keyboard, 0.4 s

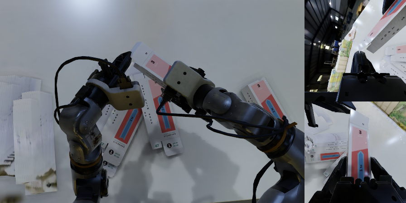R 43 754 241, -52 67 53, 57 -19 80, 51. L -50 710 276, 50 25 83, 25 87 -42, 1. Camera 916, 0 97 25, 100 0 0

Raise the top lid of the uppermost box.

R> a6 r3 w2 x12 L> a2 r5 w1 k8 q4 l13 x1
